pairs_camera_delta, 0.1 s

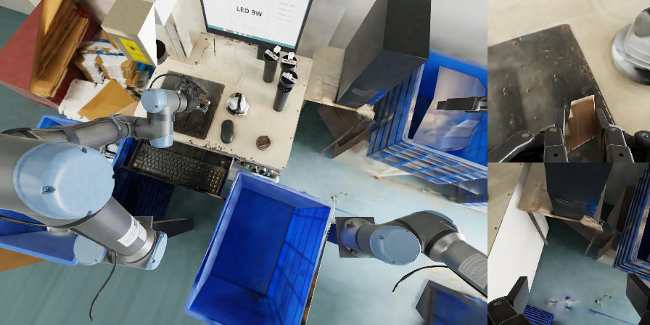R 545 -145 497, 2 -25 97, 100 2 -1, 87. L -187 -272 892, 34 -25 91, 81 57 -14, 30. Camera 868, 0 -24 -97

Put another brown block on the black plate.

L: position x=-14 y=-8 z=+4 rotation rx=+0.0 ry=+0.1 rz=+0.6 grip=-30
